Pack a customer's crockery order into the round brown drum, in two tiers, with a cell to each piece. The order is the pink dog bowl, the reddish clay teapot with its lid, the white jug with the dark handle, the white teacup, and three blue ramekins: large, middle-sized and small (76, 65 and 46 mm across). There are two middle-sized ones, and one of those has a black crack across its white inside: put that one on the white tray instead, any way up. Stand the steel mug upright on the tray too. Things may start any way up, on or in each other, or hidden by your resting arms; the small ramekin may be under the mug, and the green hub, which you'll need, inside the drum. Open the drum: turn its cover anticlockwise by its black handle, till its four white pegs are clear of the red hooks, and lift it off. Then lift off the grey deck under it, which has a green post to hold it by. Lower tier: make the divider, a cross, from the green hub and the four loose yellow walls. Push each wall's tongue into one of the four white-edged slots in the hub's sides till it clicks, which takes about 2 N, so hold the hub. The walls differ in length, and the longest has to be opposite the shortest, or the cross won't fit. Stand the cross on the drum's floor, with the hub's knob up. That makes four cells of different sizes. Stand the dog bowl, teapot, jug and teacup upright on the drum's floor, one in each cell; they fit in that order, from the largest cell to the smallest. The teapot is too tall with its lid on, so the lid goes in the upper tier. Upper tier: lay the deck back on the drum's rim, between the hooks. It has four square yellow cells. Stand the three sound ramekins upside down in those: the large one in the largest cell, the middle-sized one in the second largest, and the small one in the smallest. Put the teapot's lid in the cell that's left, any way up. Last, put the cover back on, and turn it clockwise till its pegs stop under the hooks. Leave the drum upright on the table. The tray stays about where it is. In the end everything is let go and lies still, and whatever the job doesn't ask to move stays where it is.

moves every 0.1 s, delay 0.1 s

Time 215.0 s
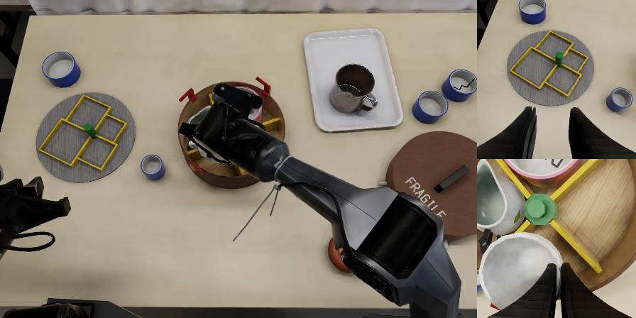C568 R496681326500596528594509466005 L421651299491568573599502510027

R500497501
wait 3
R500500498
R500501495
R500504495
R501508495500500499496
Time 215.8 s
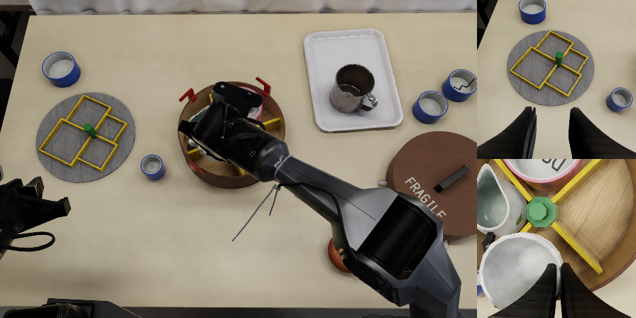C568 R496680326501596528593509465005 L421651299491568573599502510027

R502509496
R501510498
R499511499
R499510499
R499511499
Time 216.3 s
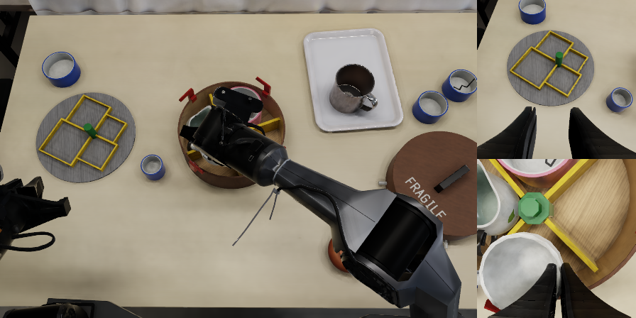C568 R497683325502596528593508464005 L421651299491568573599502510027

R499513498
R499513498
R499513499
R499512499
R499512499
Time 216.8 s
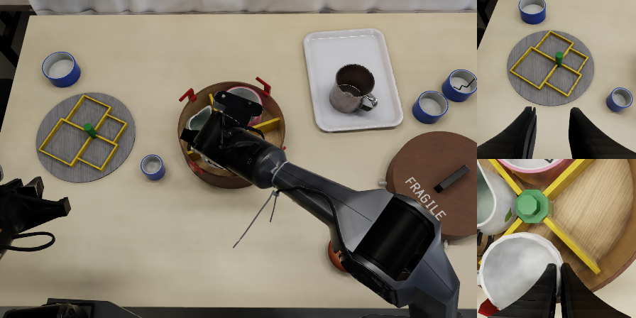C568 R497685325502596528593508464005 L421651299491568573599502510027

R499513499
R499514499
R499514499
R500514499
R500514499
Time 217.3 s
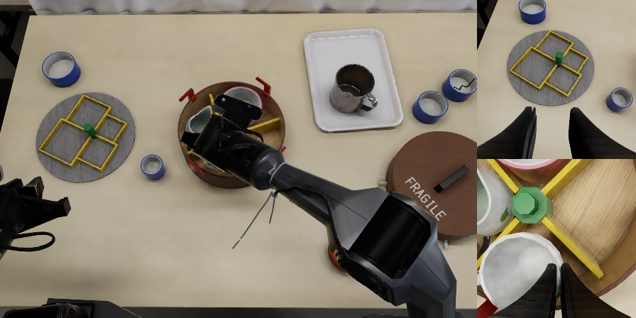C568 R497688325502596528593508464005 L421651299491568573599502510027

R500513499
R500514499
R500514499
R499514499
R499514499
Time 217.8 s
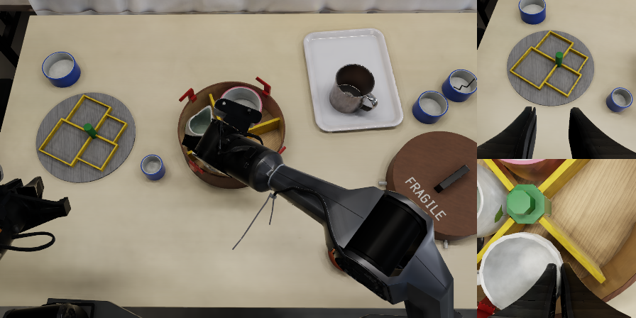C568 R497691325502596529593508464005 L421651299491568573599502510027

R500514499
R500513499
R500512499
R500511499
R500509498
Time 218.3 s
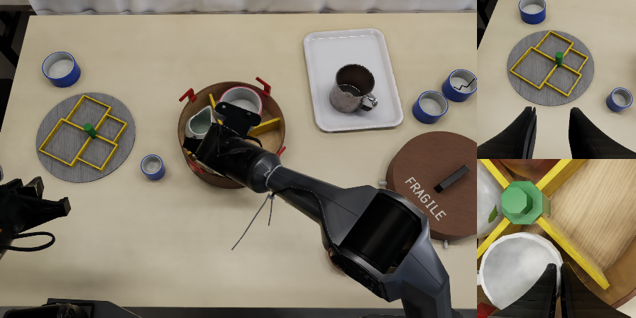C568 R497695325502596529593508464005 L421651299491568573599502510027

R500507498
R500506498
R500506498
R500506499
R500505499
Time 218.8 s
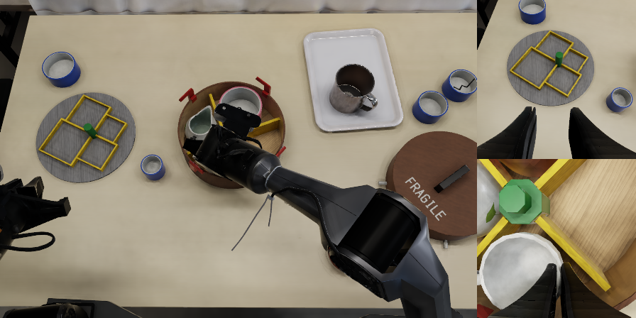C568 R497696325502596529593508464005 L421651299491568573599502510027

R500503499
hold
hold
hold
hold
R500500500500500500514 L507493504500504500500
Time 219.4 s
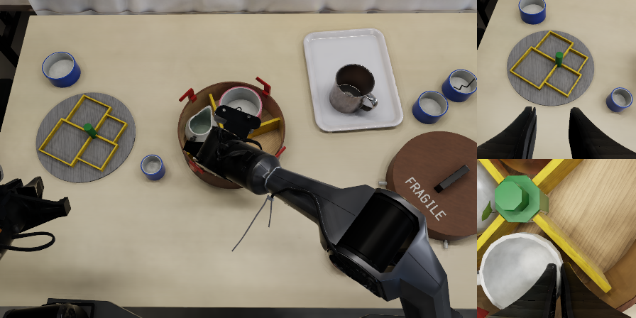C568 R497697325502596528593508465005 L421651299491568573599502510027

R500500500500500500509 L514486509501507500500
R501493500500500500506 L532473517501516500500
R502487500 L545465523500522500500
R507477498 L558467525497527501500
R512468497499501499500 L566474525494529501500
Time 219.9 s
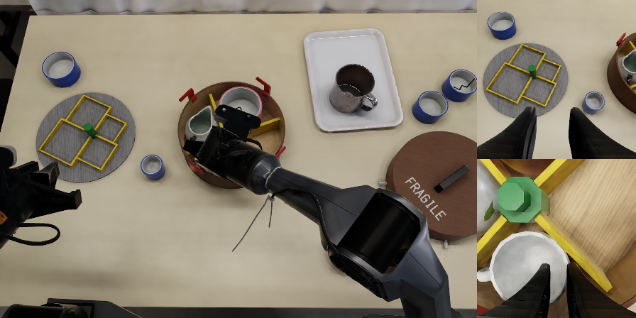C568 R497695325502596529593509465014 L432643304506567574600501491027

R531469488497501497500 L573488521491529503500
R548474480495502495500 L576498517489529505500
R567483472494503494500 L579509510487527506500
R578490467493504493500 L578515506487526508500
R582489466494505495500 L577521501487524508500
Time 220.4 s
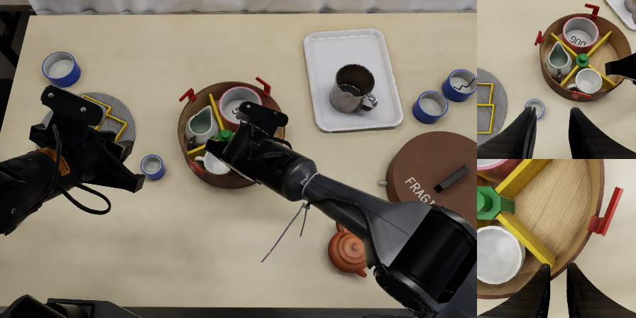C568 R511685318505596527593505464014 L462640311529577556588502452027

R582486468496506497500 L576526499488523509500
R581480474500507501500 L575526494490521509500
R579475477503508504500 L576528490491521509500
R576469483508509506500 L575529486492519508500
R574464486512510507500 L573529484493518508500
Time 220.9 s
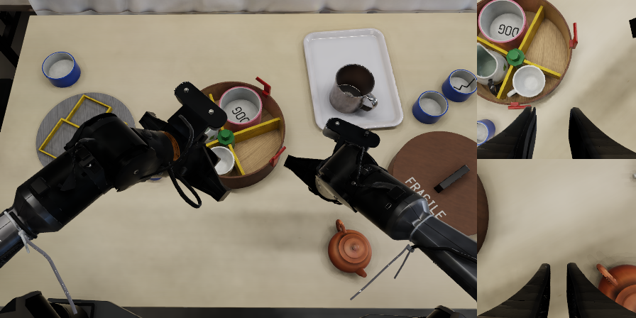C568 R545676307508596526589505456014 L493651309533589533568502427027

R571459491517511506500 L572529480494517507500
R569455493521511505500 L572529477495517507500
R567453493523512501500 L571530473496517505500
R567452492523513497500 L570530471497516504500
R568456486520514491500 L569529468498515503500
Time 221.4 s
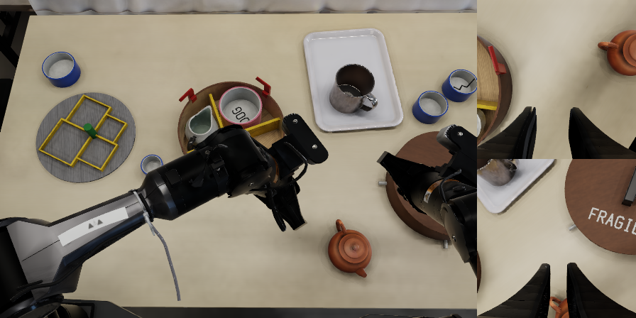C568 R574658303509586550580524444014 L522664301530593519549502413027

R569459481517516487500 L568529466499515502500
R567469471511517484500 L565528463500514501500
R566477465507519483500 L562527462500513500500
R560490456500520483500 L548521468500511500500
R555500451496520484500 L535516475500508500500
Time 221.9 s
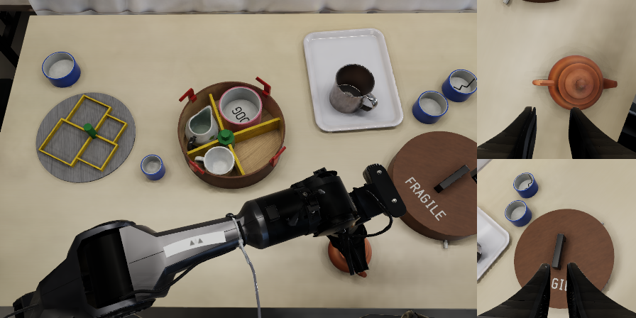C568 R603644291540570559568521429014 L549676287532594512531502405027

R546513445490520487500 L519508485500504500500
R540521443488520490500 L509503492
R527522454489515494500 L503501496
R517518465491511496500 L502500498
R508509483496505498500
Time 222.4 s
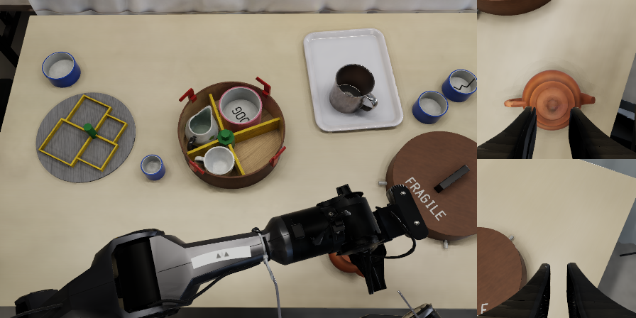C568 R620650269564569534546501411014 L555679283533594510526502403027

R504503493
R502499499
R501498501
R500498502
R500498502
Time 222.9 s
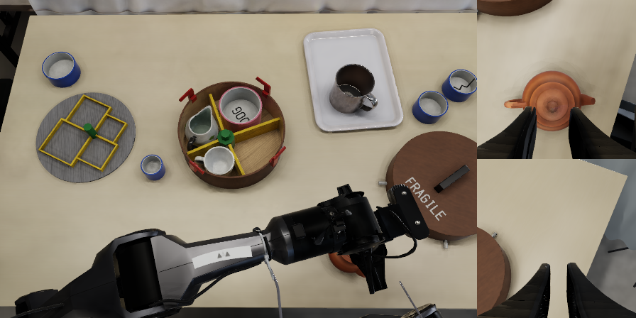C568 R621652266565570530544497410014 L556679283533594510526502403027

R501499501
R500499501
hold
hold
hold
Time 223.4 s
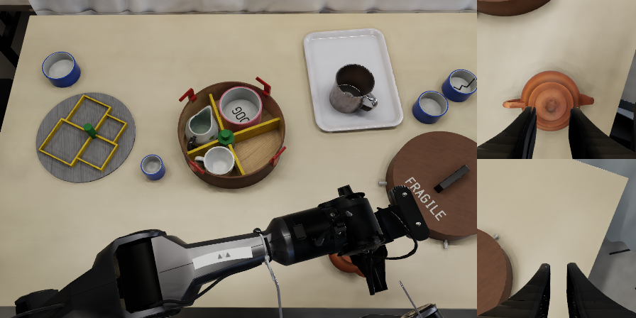C568 R621652267566569531544498410014 L556679282533594510526502403027

L500504500
L500509501
L501518501
L502527502
L502532502
L502533502
L502529502
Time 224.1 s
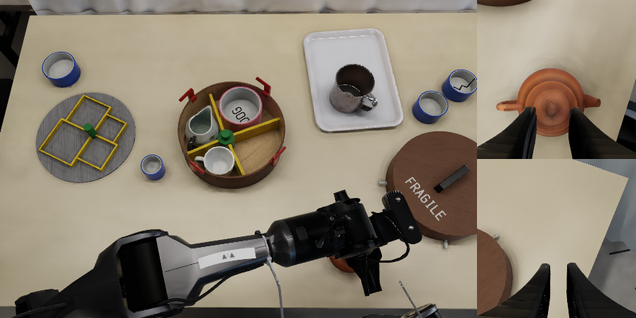C568 R621652267566569531544498410014 L555687282531594510526502403027

L502525503
L502517502
L502511502
L502505502
L501503502
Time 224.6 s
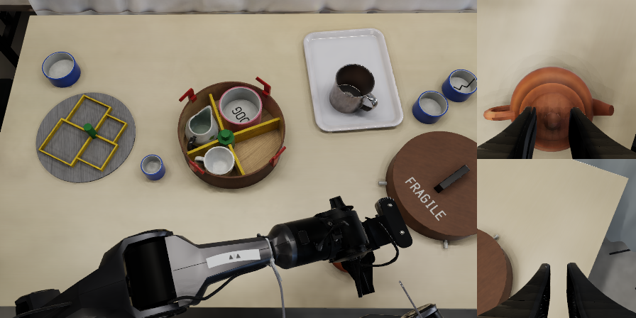C568 R621652267566569531544498410014 L555695283531594510526502403027

L501502502
L501502501
L501502501
L501502501
L500501501
hold
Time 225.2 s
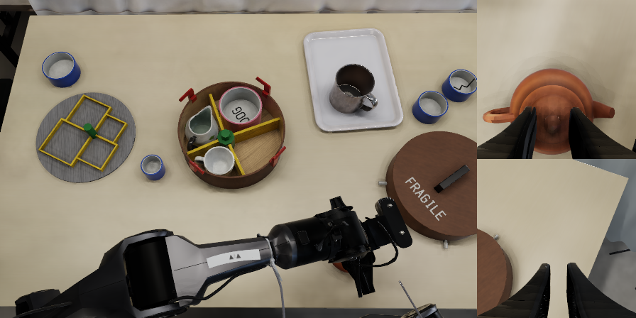C568 R621652267566569531544498410014 L556695283532594510526502403027

hold
hold
hold
L500499500500500500489
L500499500500500500489
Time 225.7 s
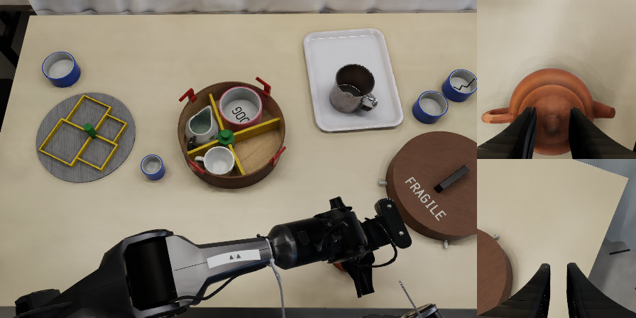C568 R621652267566569531544498410014 L556696283532594510526502403025

L500499500500500500493
hold
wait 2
L500500500500500500492
L500500500500500500492
hold
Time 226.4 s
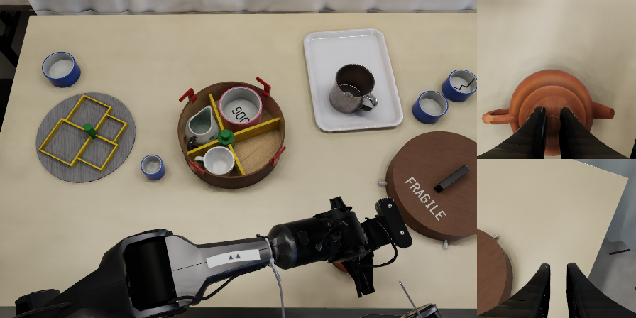C568 R621652267566569531544498410014 L556695283533594510526502403012

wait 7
L499495500
L499489500
L493481503500499501500
L487474505500499502500
L469475513499496503500
L453479520499493504500
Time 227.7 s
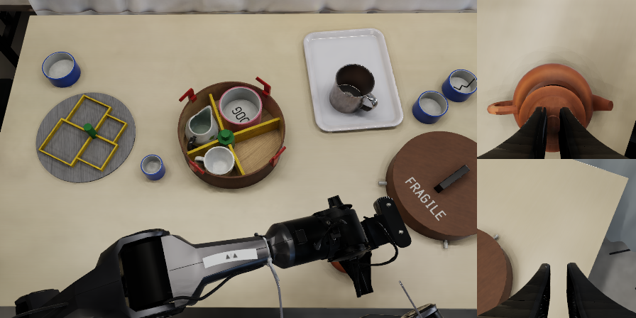C568 R621652267566569531544498410014 L553692283530595510526502404012

L437487525498490505500
L429492525497488506500
L427492524498487504500
L428491523499487502500
L429490521500486499500
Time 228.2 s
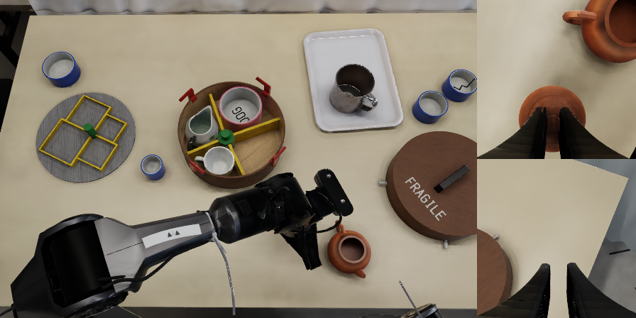C568 R621652267566569531544498410014 L526688291519598510540501408012

L428490519500486498500
L428491518501484497500
L428491517502483496500
L428492518504481495500
L429493519505479494500
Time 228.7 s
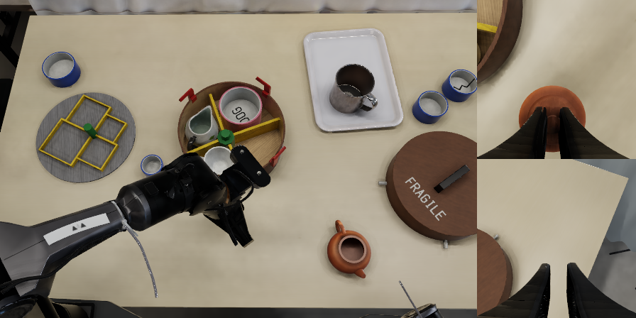C568 R621652267566569531544498410014 L494686299517598513559501419012

L430495523506476493500
L430498526507475493500
L432504531507473495500
L434508535506472496500
L437513540505472497500
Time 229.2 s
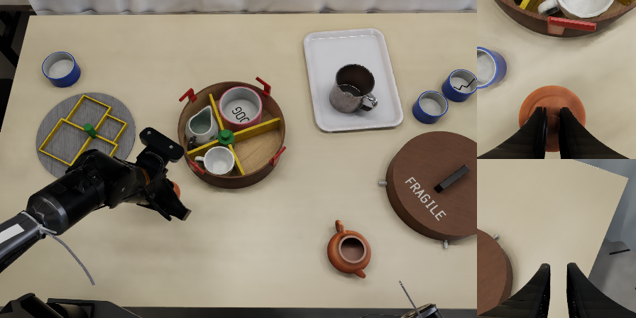C568 R621652267566569531544498410014 L465686308516596524583500445012

L438515543504473498500
L440520545503474499500
L440524544501476500500
L441522545502477500500
L442519546503479500500
